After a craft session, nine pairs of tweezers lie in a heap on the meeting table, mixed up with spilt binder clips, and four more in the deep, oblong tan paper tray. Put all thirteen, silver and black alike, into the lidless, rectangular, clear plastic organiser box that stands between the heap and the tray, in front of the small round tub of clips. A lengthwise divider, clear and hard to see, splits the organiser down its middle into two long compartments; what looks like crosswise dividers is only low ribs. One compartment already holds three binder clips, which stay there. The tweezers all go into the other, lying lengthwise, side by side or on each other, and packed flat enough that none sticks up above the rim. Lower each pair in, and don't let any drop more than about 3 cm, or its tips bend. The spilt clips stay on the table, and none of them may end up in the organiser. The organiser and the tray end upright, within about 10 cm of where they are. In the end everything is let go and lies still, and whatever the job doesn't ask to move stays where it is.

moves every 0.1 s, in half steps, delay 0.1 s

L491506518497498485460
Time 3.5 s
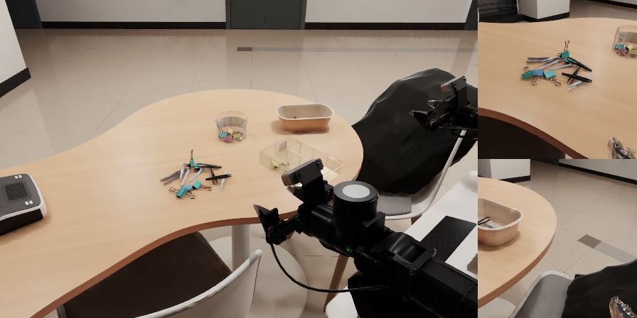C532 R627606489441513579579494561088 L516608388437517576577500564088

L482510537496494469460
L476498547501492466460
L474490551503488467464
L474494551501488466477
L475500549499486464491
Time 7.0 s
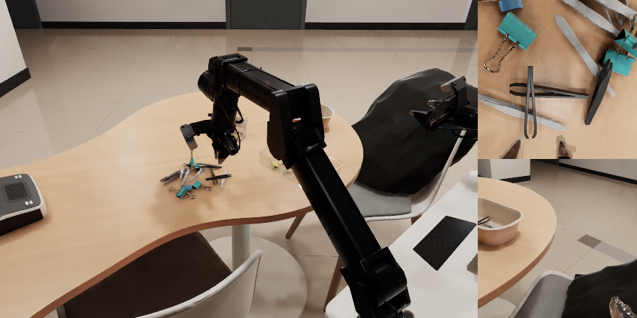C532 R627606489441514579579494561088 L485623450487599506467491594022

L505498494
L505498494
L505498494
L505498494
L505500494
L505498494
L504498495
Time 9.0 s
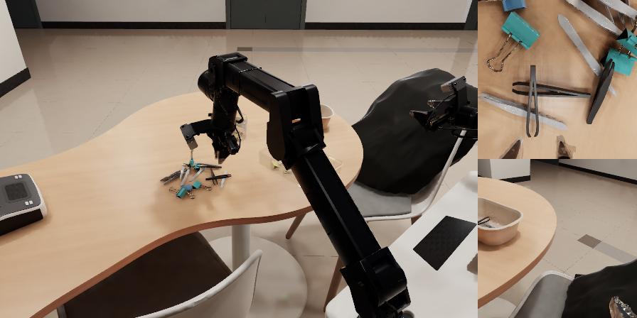C532 R627606489441514579579494561088 L485624450489599505466492594022

L496552492502500481500
L494546495500502487500
L500536497500502493500
L504526501
L502510501
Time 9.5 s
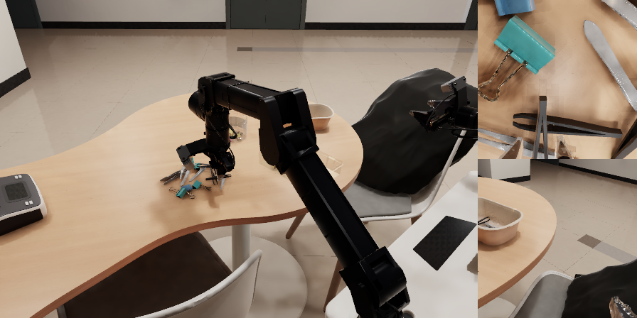C532 R627606489441514579579494561088 L484635448499600505465495593022

hold
L503500500500502500479
L503500500500502500479
L505500494497502498491
L505500494497502498492
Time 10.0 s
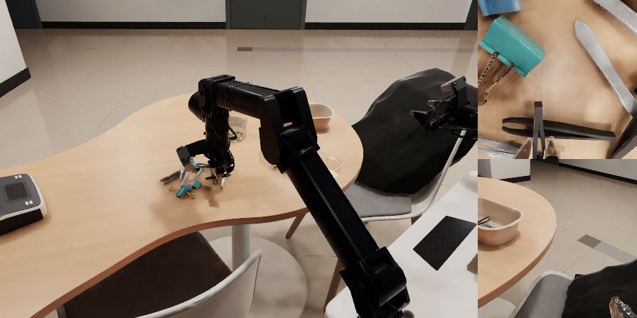C532 R627606489441514579579494561088 L484635449498600507465493593009

L505500494497502498492
L504500495
L504486495
L504472495
L505456494500500500492
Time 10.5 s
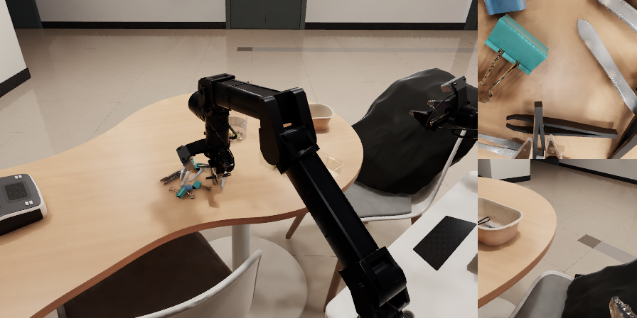C532 R627606489441514579579494561088 L484634449499600506465494594009

L506448492502500501492
L506444492503500502492
L505434494506502505492
L504454495
L502476497
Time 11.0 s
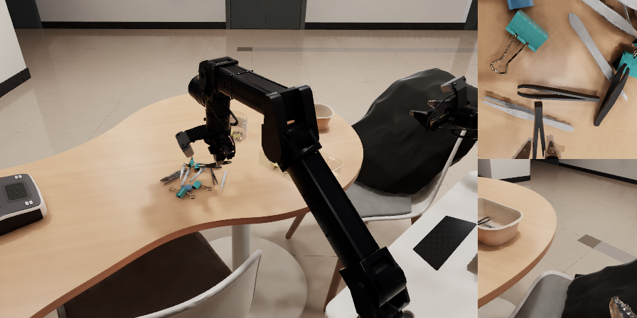C532 R627606489441514579579494561088 L484622448497599509465490593009

L502490497
L504494495
L504498495
L502498497
L501494498
